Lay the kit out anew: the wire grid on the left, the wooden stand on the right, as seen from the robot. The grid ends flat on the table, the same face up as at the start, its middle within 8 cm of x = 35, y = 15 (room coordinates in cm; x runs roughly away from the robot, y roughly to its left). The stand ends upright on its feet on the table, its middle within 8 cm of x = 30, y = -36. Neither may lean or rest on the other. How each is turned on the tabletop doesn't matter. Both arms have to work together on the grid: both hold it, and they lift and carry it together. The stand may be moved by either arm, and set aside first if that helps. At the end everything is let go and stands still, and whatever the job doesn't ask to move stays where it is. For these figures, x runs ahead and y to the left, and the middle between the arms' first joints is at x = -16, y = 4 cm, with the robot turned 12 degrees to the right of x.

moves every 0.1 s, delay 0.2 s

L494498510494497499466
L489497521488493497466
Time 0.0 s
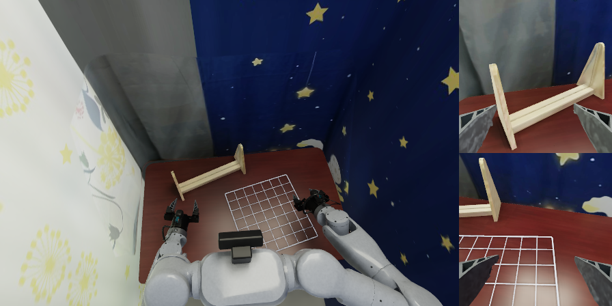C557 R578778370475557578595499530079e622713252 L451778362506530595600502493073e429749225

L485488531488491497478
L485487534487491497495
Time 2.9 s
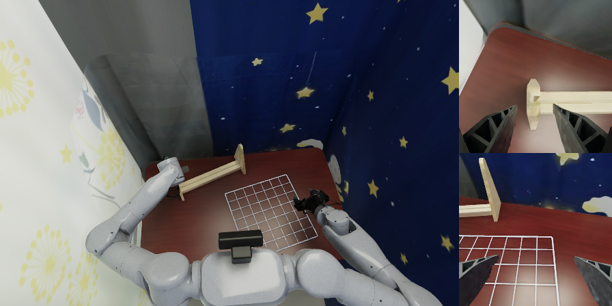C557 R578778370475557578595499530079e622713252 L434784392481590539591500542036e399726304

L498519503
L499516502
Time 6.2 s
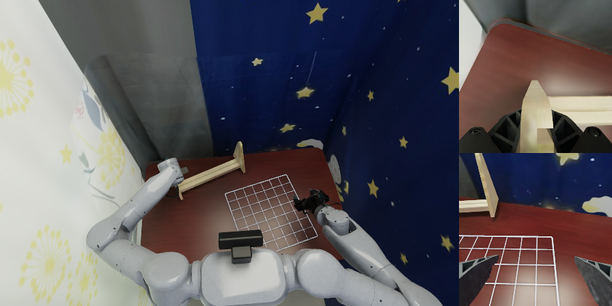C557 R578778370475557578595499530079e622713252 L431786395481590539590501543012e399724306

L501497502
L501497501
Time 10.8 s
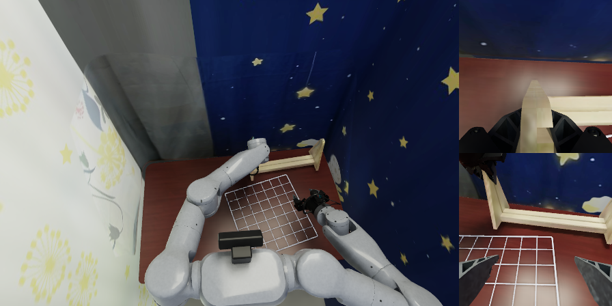C557 R578778370475557578595499530079e622713252 L525791422494590543599500515012e476719338

L502508500500502501490
L501505500
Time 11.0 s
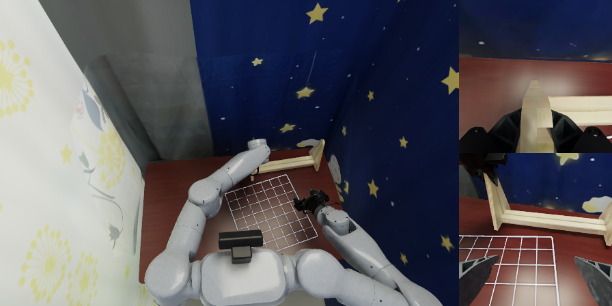C557 R578778370475557578595499530079e622713252 L526793423494590544599500514012e478720338

L500503499
hold
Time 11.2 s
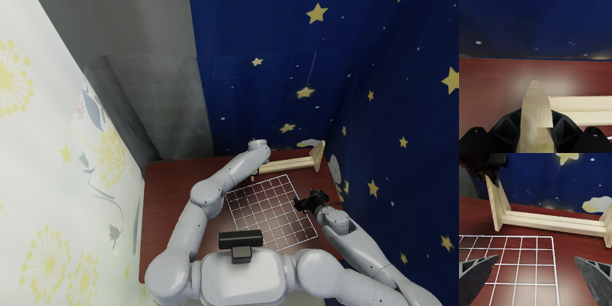C557 R578778370475557578595499530079e622713252 L526794423494590544599500513012e479720337

hold
hold
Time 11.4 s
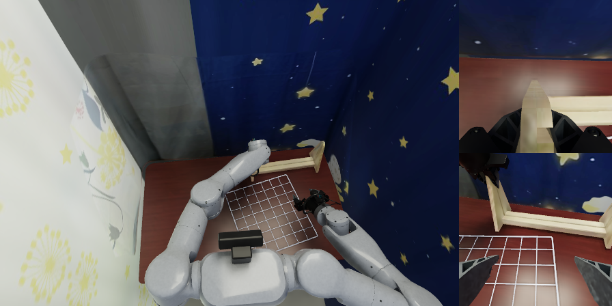C557 R578778370475557578595499530079e622713252 L526794422494590544599500513012e479720337

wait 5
R500500500500500500466 L500500500500500500534
R500500500500500500466 L500500500500500500534
R500500500500500500478 L500500500499500500526
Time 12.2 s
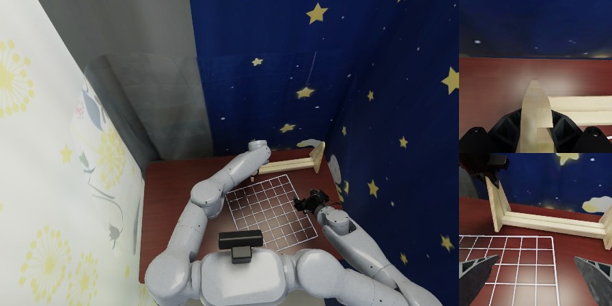C557 R578778370475557578595499530067e622713252 L526794422494590544599500513018e479720337

R500500500500500500495 L500500500499500500508
hold
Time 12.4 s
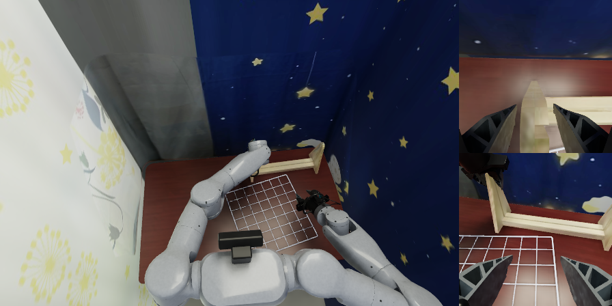C557 R578778370475557578595499530045e622713252 L526794423494590543599501513044e479720337

hold
hold
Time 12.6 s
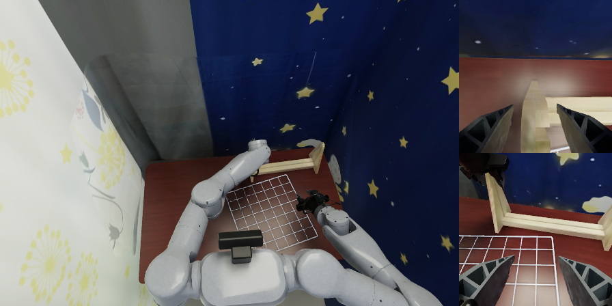C557 R578778370475557578595499530045e622713252 L526794423494590543599501513044e479720337

R503509497496500499500 L500504491501501499500
R507518494493500497500 L499507482501502498500
R511526492489500496500 L492513472500503498500
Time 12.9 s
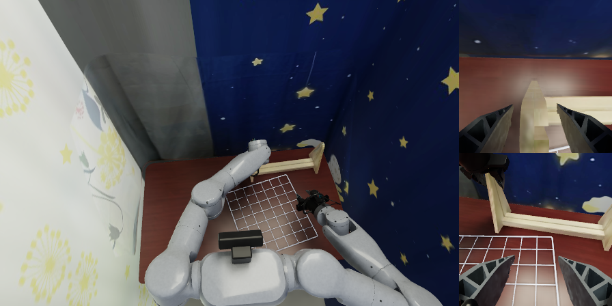C557 R578779369476559577595500530045e622713253 L527794422494589544599500513044e476721338

R512531491486499495500 L488514469501503498500
R512530491486499495500 L485516468500502498500
